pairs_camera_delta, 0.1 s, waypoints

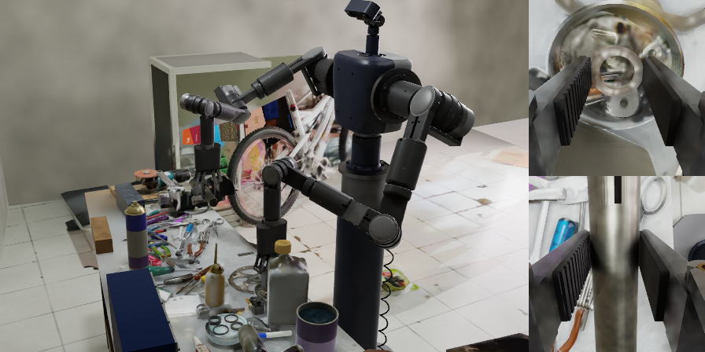R -200 66 2048, -4 87 49, 94 -13 31, 30. L 20 311 1651, -1 94 34, 82 -19 54, 36. Camera 901, 0 -94 -34

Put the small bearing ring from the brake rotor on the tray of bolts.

R: position x=+0 y=+0 z=+0 rotation rx=+0.0 ry=-0.1 rz=+0.0 grip=-7 | L: position x=+0 y=+3 z=+1 rotation rx=-0.1 ry=+0.3 rz=-0.2 grip=-6
